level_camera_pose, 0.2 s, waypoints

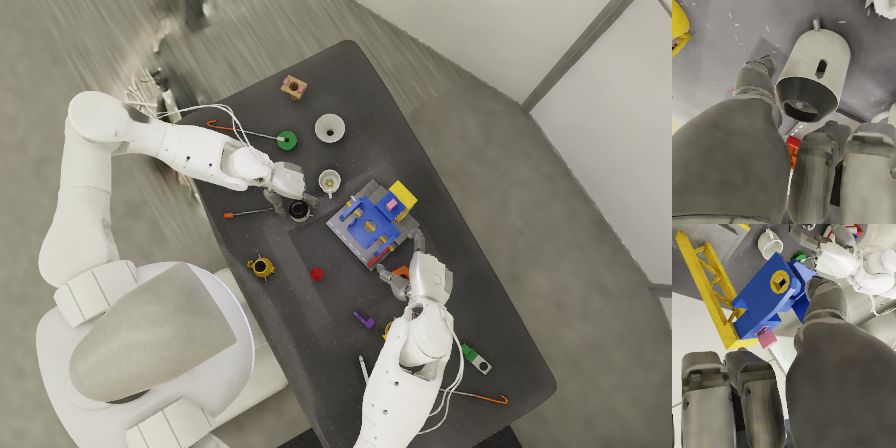R 130 1008 91, -33 88 36, -73 1 -69, 83, tips -59 -50 198, -58 -147 197, -23 -77 97, -4 -81 91, 15 -88 82. L -112 1262 252, 7 97 -25, 97 0 26, 75, tips -54 56 200, -53 145 199, -21 75 100, -1 76 94, 18 83 84. Camera 1322, 0 99 16, 100 0 0
R533752273467588536427501431083t500500500i500500500m500500500r500500500l500500500 L472816313507597475597500526075t500500500i500500500m500500500r500500500l500500500

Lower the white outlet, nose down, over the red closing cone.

R533752273467588536427501431085 L472817313507597475597500526078
